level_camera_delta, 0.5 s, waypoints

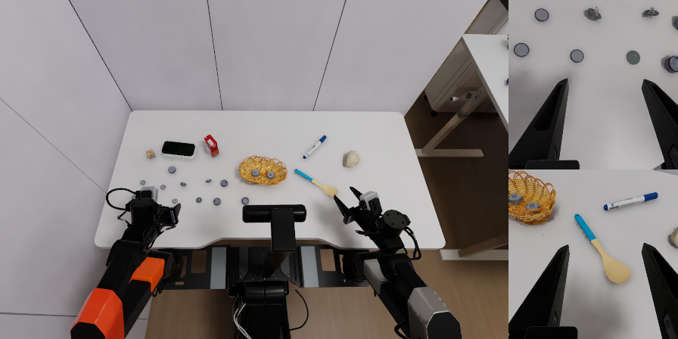R 290 797 362, -42 23 88, 90 -1 43, 59. L -267 832 332, 10 67 73, 98 -18 2, 61. Camera 937, 1 87 49, 100 -1 0

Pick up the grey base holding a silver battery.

R362525529491429493486 L609507564442525507480
